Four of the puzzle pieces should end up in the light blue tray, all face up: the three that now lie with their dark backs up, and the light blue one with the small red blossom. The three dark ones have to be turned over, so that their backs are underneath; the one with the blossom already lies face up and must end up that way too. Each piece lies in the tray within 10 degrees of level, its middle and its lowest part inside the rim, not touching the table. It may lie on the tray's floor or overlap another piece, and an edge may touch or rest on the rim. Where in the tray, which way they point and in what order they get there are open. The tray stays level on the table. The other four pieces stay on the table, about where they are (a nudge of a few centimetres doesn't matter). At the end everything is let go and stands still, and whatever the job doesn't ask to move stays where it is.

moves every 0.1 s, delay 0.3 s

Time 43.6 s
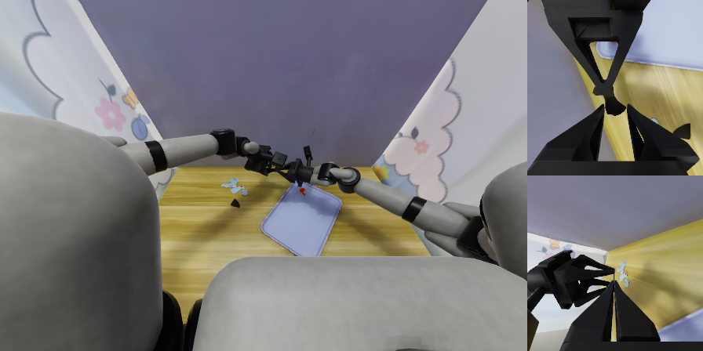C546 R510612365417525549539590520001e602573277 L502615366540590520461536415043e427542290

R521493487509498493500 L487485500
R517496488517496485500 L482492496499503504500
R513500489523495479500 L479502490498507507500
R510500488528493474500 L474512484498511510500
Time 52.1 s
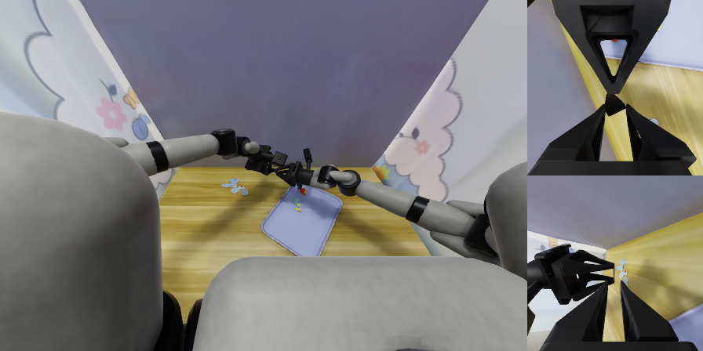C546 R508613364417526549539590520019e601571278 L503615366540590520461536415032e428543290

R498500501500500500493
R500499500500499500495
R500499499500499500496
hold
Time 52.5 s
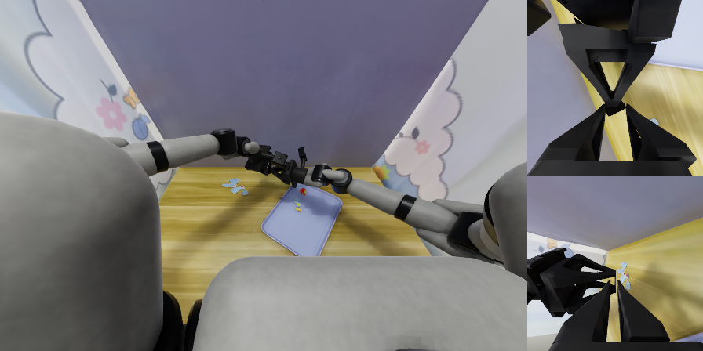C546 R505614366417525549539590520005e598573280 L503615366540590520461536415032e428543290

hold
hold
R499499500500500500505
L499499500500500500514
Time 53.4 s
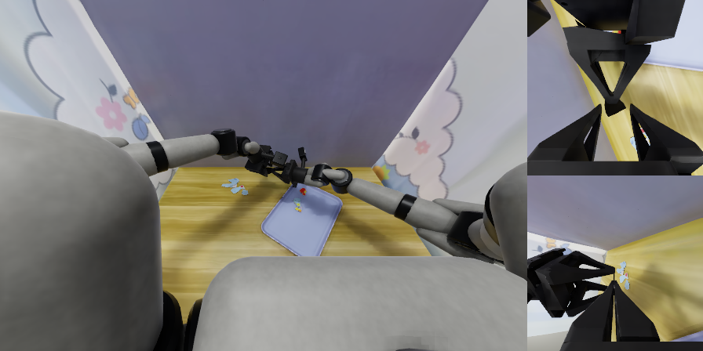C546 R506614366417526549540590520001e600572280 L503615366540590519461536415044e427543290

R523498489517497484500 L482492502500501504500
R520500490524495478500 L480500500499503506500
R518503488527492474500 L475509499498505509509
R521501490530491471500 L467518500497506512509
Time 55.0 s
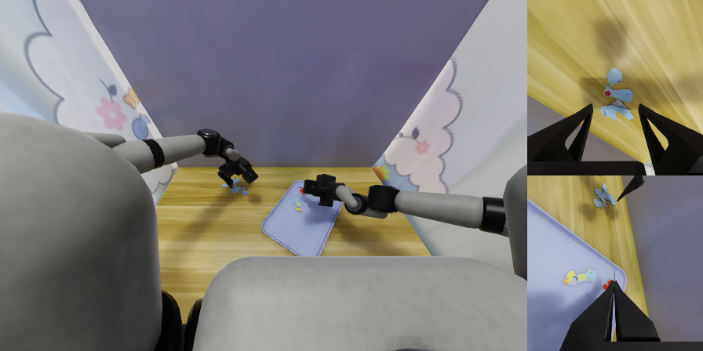C546 R538623348445560559502431572001e615546268 L470632365501600500431501427071e430542292

R510511493507490486500 L496502500
R507509494503494491500 L496501500
R505503499502498495500 L496501500
R503500500 L496501500
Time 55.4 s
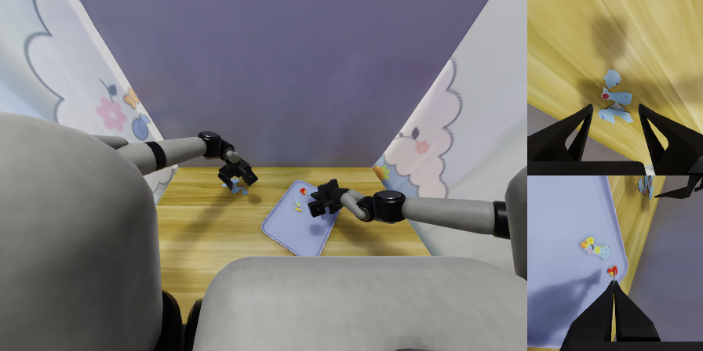C546 R544628344452566558464425555001e615544266 L470633364500600500431500427071e430543293

R502501498 L497501500
R501501498
R501501499
R501501499
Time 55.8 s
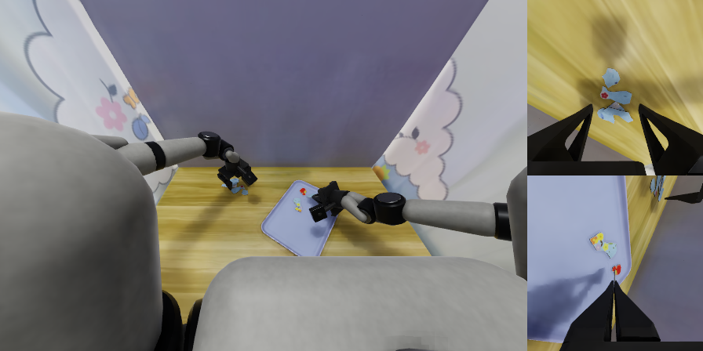C546 R545629345454566559460425553001e615544266 L469633364500600500431500427071e430543293

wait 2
R501504499 L501503500
R501507499 L501507499
R500509499 L502510498
R499510499 L503510499
R498510499 L502509500
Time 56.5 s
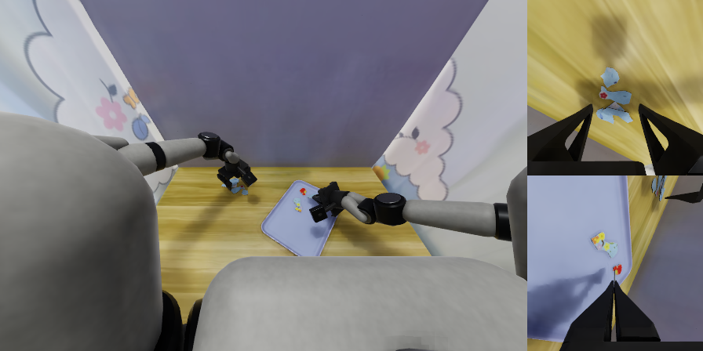C546 R546629345455567559459426553001e615544266 L469634364499600500431500428071e431544293

R498509500 L501509500
R497505499 L501507501
R497501499 L501505501
R498499500500500501519 L502502501500501500495
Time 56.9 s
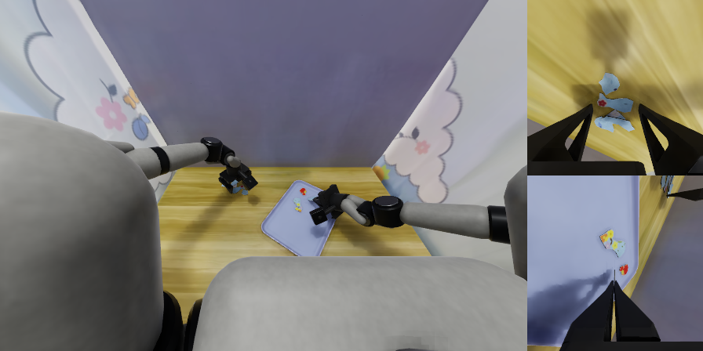C546 R547634344455568558458426553001e615546267 L470639364499600500431499428071e431546293

R498498500500500501519 L501501500500501499495
R499498500500500501512 L501501499500500499490
L500501498500500500490
R499499500 L501501499500500500490
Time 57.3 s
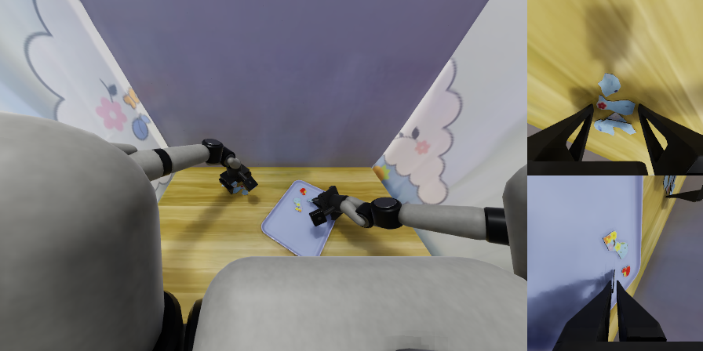C546 R546634344455568558458426554018e614547267 L470640364500600500430500428067e432547294

R499499500 L501501499500500500490
R499499499 L500501498500500500490
L500501499500499500495
L500501499500500500495
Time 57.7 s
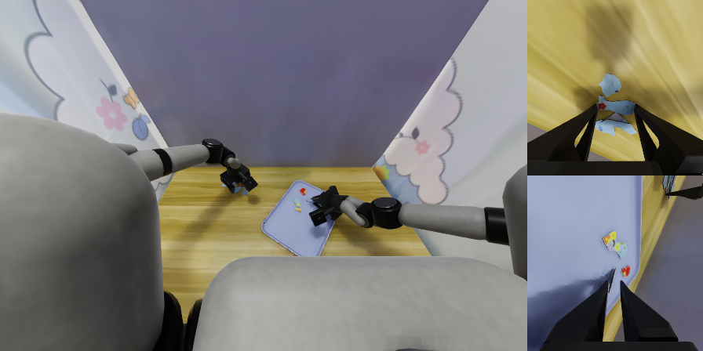C546 R546634344455568558459426553019e614547267 L470640364500600500430500428057e432547294

L501501498499500500495
L501501498500500500505
L500501499
R503496497 L500495498
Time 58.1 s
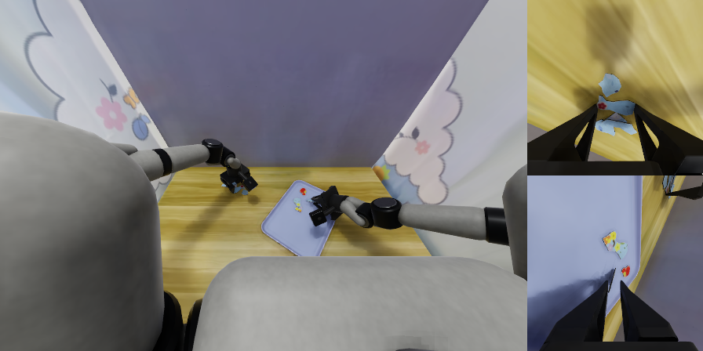C546 R546634344455568558459426553019e615546266 L470640364500600500430500428057e432547294

R505492494 L500489498
R509486490 L508481495
R511483485 L511474494
R518480478 L525473485
R523481472 L536477475
R525485469 L545483467
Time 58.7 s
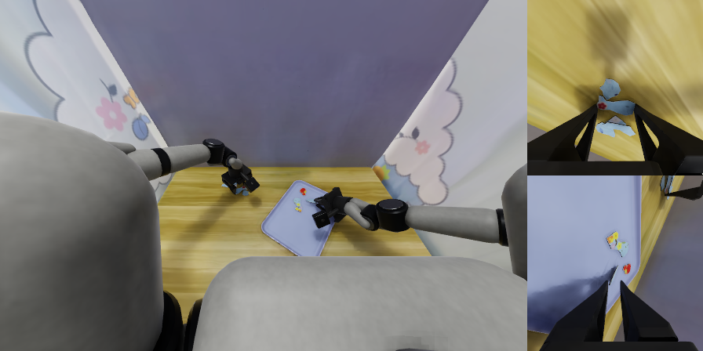C546 R549631340455568558459426554019e616541263 L473636361500600499429500429057e431545293

R524485471 L545484468
R517487480 L546488468
R511491488 L547492469
R504494496 L551499466
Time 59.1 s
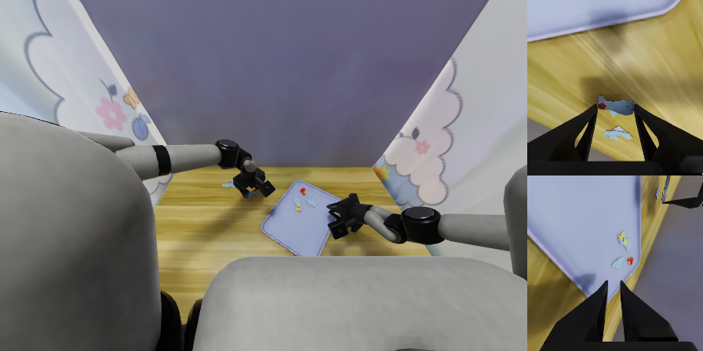C546 R557625327455568558460426555019e618531256 L489631348499600500430499429057e430541292

R499495499 L551503466
R499497500 L544505471
R499497500 L539506473
R499497500 L527502482
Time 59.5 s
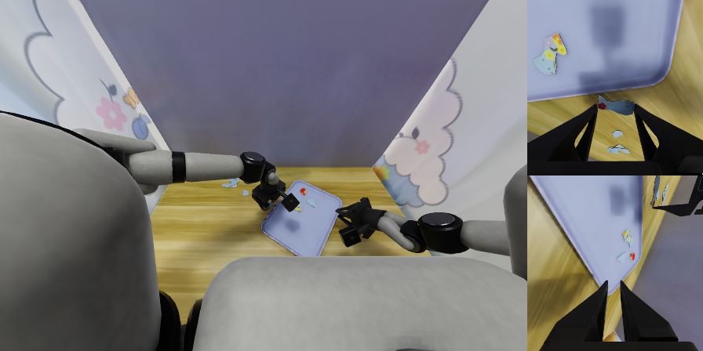C546 R560624324455568558460427555019e618526252 L507631335499600500431500428057e435544295

R499497500 L519499489
R499497500 L509497497
R500498500 L502497499
L500497501
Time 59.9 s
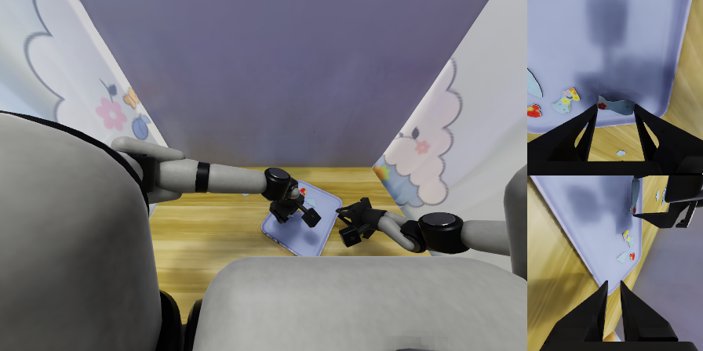C546 R560623324455568558459426554019e618526252 L518634326500600500430500428057e441548298

L500497501
L500497501
L500497501
L500497501
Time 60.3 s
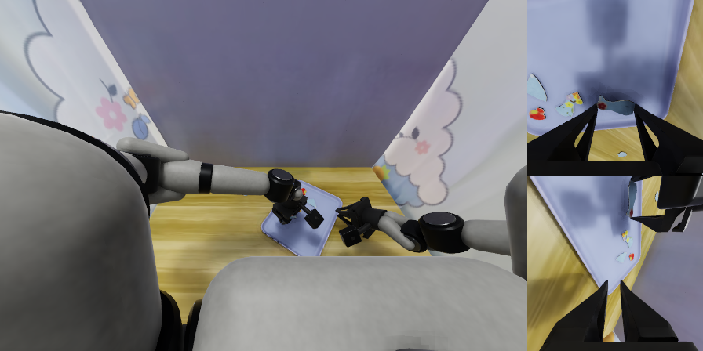C546 R560623324455568558459426554019e618526252 L519634326500600500430500428057e442549298

L501497501
L501498500
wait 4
L500503501
L499506501
L499508502
L498510502
L498510502
L499508500
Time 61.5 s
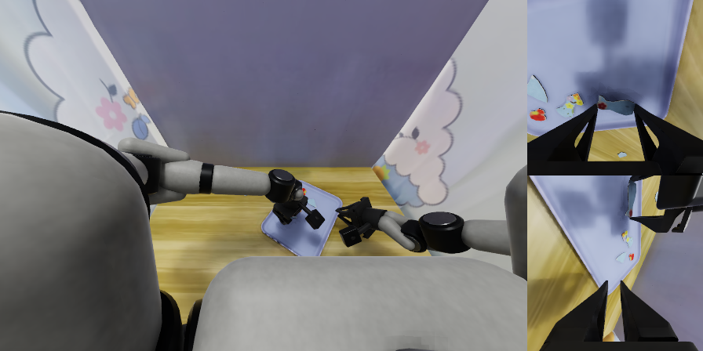C546 R560623324455568558459426554019e618526252 L519635326500600500430500428057e442549299

L499506500499500500514
L499503500499500500512
L498502501500500500507
L498502500
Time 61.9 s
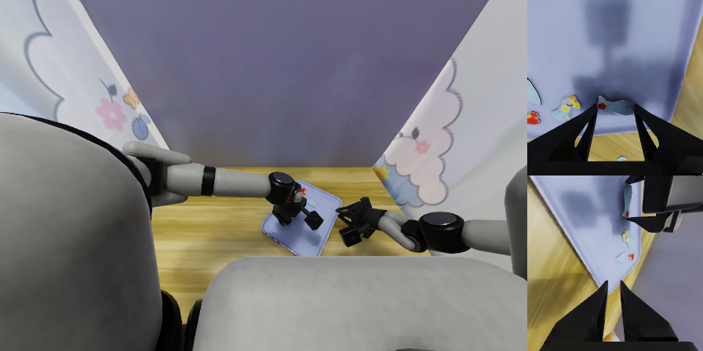C546 R560623324455568558459426554019e618526252 L519638326499600500431499428061e443551299

L499501501
L499501501
L498501501
hold
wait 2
